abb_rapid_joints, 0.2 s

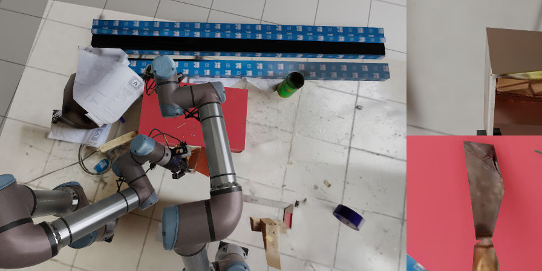R joints 114 -50 56 -107 -88 -24, 680 144 218, 16 11 -98, -75 66 -5, 24. L joints 45 -84 130 -157 -118 33, 353 -21 133, -11 -55 -82, 98 7 -18, 5. Camera 325 -96 1211, 18 4 -98, 26 -97 0
T_ROB_R: MoveAbsJ [114.2,-49.7,56.0,-106.5,-88.3,-23.5], vmax, fine, tool0;
T_ROB_R: g_MoveTo 24.4;
T_ROB_L: MoveAbsJ [45.0,-84.1,130.4,-156.9,-117.5,33.4], vmax, fine, tool0;
T_ROB_L: g_MoveTo 5.1;

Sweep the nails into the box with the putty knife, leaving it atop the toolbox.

T_ROB_R: MoveAbsJ [113.8,-52.2,61.1,-109.6,-88.6,-22.7], vmax, fine, tool0;
T_ROB_R: g_MoveTo 0.0;
T_ROB_L: MoveAbsJ [45.1,-84.2,130.4,-157.0,-117.1,33.4], vmax, fine, tool0;
T_ROB_L: g_MoveTo 0.0;
